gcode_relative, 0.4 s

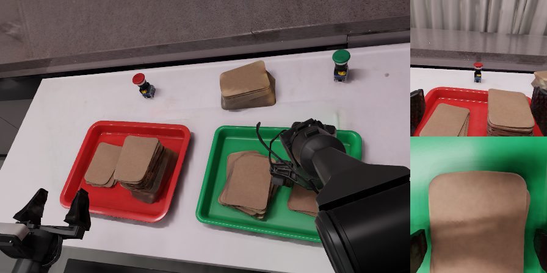R 279 -182 21, 9 -2 -100, -15 -99 0, 99. L 179 290 193, 100 1 -8, 2 -100 4, 100. Camera 10 -212 716, 46 34 -82, 14 -94 -31

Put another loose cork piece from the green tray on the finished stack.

T1 G91 G1 X0.3 Y-1.1 Z-1.6 A0.2 B0.2 C-0.2 S99.8
